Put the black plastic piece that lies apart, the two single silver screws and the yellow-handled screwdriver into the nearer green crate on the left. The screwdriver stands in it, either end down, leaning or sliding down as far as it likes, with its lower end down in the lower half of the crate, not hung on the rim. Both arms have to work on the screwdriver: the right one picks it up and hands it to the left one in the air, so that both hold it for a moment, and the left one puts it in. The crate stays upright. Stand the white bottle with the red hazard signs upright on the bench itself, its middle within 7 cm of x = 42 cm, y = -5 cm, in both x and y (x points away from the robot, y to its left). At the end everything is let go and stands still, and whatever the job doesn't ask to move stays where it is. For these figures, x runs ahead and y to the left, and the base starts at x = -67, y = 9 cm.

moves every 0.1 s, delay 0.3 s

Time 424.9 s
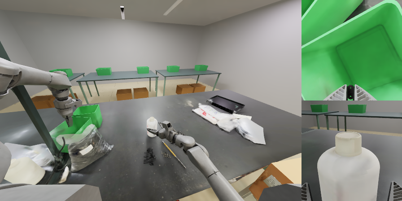C529 R509649387445535576580499559119e570611239 L346635368475597500586522453008e405512304 E500530

R526493477497500497500 L494537486499494500500
R529493483495500497500 L495537487499497501500
R531494486494500497500 L497537490e499525501
R533494492494500496500 L498536490
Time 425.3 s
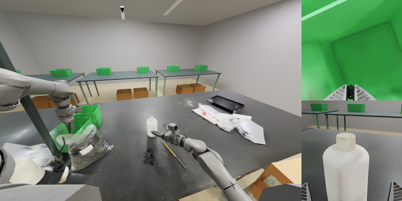C529 R519645378446537575581499559119e576609231 L343648365475597499590523462008e405521306 E500530

R533494495494500495500 L495538486
R533493497494500495500 L496536488
R533491499494500496500 L498535491
R534492500494501495500 L499522493
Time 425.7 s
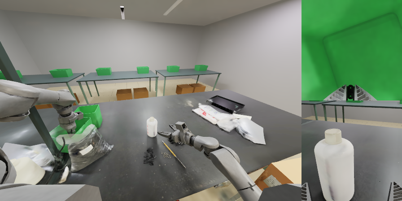C529 R532643375448547572581499559119e583608230 L342662362474597499590523463008e406530307 E500530

R534491500494501495500 L501510496
R531491499495500496500 L501502499
R526492500496500496500
R521494500496500497500
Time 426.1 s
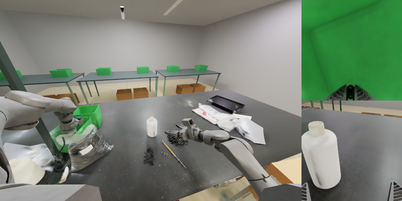C529 R546641374452556568582500558119e590606235 L342670359474597498590523462008e408537308 E500530

R512494501
R510495501499500498500
R511497500498500498500
R511496500
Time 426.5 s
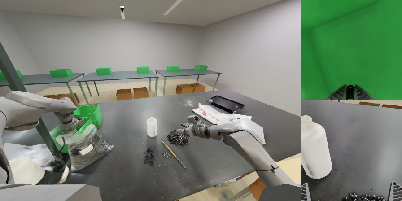C529 R554639374455561565582499558119e596604239 L342671359474597498590523462008e408538308 E500530

R509495500499500499500
R507497500
R506497500499500499500
R506497500
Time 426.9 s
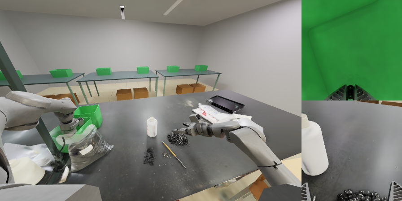C529 R558638374456563564582499557119e598603241 L342671359475597498590523462008e408538308 E500530

R506497500499500500500
R506497500499500500500
R505498500
R503498500
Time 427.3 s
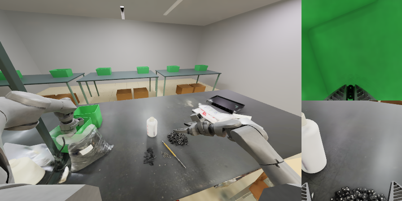C529 R560637374457565563582499558119e599603242 L342671359475597498590523462008e408538308 E500530

R501498500
hold
hold
hold
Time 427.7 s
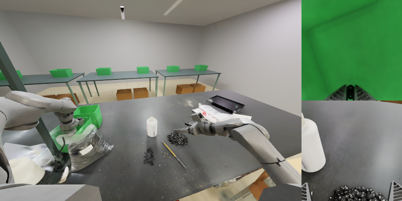C529 R561637374457565563582499557119e600602243 L342671359475597498590523462008e408538308 E500530

hold
hold
L500500500500499500520
L500500500500499500520
L500500500500500500511
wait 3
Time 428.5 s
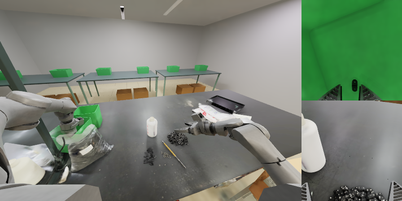C529 R561637374457565563582499557119e600602243 L342671360474597499590523463026e408538309 E500530

L502483503
L505466507
L506451512
L508446514
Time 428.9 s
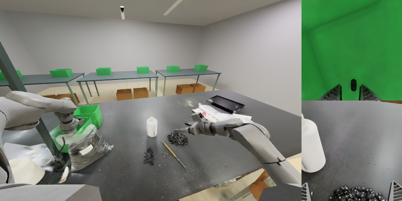C529 R561637374457565563582499557119e600602243 L343669360475597498590522462026e407535308 E500530

L508451513500501499500
L507457512500502499500
L506461511500505500500e495477492
L507462511499508500500e495478491
